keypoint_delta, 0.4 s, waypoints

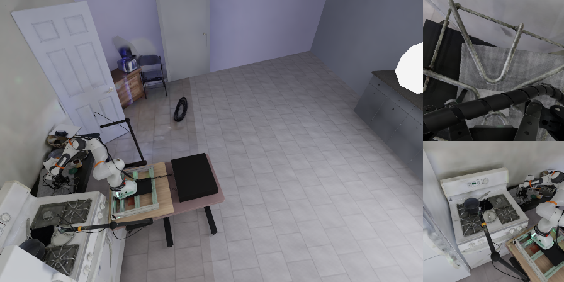R -1472 1891 1270, 13 97 -20, -86 1 -50, 70. Camera 1767, 0 70 71, 100 0 0

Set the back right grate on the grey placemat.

R495512500485501486512499503
